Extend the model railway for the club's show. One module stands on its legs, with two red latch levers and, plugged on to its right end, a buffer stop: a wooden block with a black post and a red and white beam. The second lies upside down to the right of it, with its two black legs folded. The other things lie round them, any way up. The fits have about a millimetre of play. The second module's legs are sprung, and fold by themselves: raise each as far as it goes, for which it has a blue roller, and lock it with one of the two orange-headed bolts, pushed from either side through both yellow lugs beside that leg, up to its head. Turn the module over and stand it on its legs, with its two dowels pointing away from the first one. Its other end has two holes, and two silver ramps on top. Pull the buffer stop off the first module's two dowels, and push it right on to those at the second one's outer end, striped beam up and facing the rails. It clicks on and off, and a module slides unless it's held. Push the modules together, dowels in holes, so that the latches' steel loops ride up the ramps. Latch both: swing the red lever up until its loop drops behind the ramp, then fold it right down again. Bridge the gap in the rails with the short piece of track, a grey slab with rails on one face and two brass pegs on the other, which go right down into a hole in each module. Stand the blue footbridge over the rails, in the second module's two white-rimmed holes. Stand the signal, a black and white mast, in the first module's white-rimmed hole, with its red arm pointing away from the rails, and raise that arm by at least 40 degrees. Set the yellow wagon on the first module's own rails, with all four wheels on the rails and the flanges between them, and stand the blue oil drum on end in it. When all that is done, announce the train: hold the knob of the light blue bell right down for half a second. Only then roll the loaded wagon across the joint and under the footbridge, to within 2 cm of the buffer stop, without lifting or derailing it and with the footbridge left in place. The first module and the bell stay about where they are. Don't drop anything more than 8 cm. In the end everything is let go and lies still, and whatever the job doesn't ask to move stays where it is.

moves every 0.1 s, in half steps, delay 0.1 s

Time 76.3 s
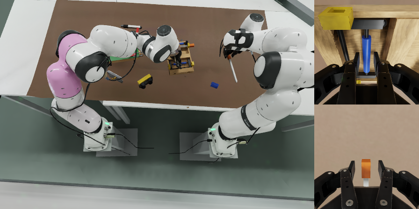C573 R630764412500600502599500516046e615631315 L545757395534594505486500599027e438641333

R500500500500500500460 L498498498500500500473
R500500500500500500470 L498498498500500500487
R500500500500500500483 L498498498500500500487
R500500500500500500483 L498498498500500500487
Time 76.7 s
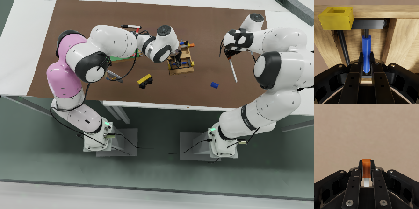C573 R630764412500600502599500516016e615631314 L545757395534594505486500599013e438641333

R500500500500500500483
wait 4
R500476500 L498494498
R500454500 L498488496
R498438496500510500490 L498484496
R498430494500520500490 L498480494
R496446492500536500490 L500480494
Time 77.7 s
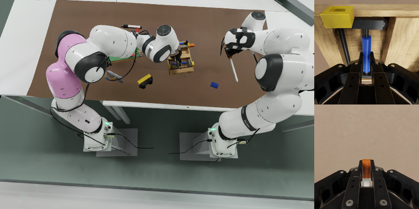C573 R629759411499600502599501514016e615630311 L545756395534594506486499599013e437641332

R493468490500548498490 L500478492
R491488486498554498490 L499480490
R491500482498556498490 L499480490
R491504480498556498490 L499480488
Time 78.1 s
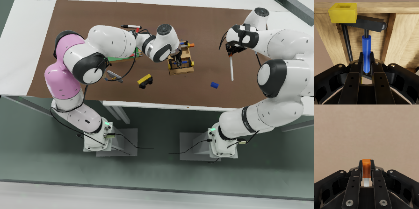C573 R627753410498600502600502492016e615629306 L545753394534594506486499599013e437640331

R493502480498558498490 L499482486
R493498480500558496490 L499482486
R493496480500558496490 L499482484
R493496480500558496490 L501482482
